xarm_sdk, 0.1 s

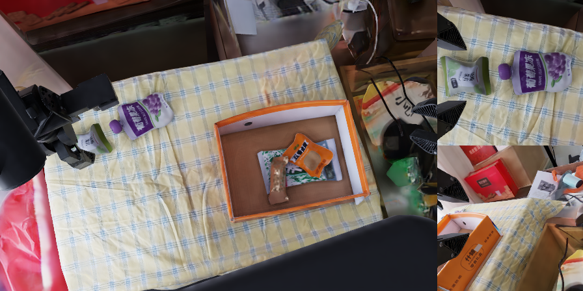R 260 -338 145, 55 59 -59, -74 0 -68, 45. L 389 234 51, 3 -10 -99, -98 -20 -1, 72. Camera 154 28 935, 18 -4 -98, -23 -97 0
right.set_servo_cartesian([259.6, -338.3, 145.1, -131.2, 26.0, -63.7])
right.set_gripper_position(354)
left.set_servo_cartesian([388.7, 233.8, 50.8, -179.5, -6.1, -78.8])
left.set_gripper_position(566)

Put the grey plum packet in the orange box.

right.set_servo_cartesian([259.7, -338.1, 145.1, -131.2, 26.0, -63.7])
right.set_gripper_position(348)
left.set_servo_cartesian([387.3, 230.2, 32.2, -180.0, -6.0, -79.7])
left.set_gripper_position(572)
